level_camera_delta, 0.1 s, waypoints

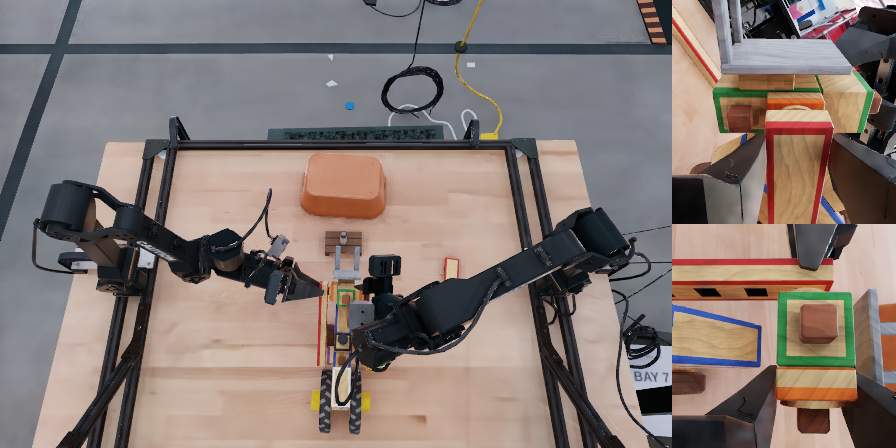R 33 841 226, -50 73 46, 6 -50 86, 31. L -46 865 247, 96 12 -25, -2 -87 -50, 31. Camera 1021, -1 91 41, 100 1 0

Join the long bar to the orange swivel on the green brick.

R496500500500500501469 L500500500499501500469
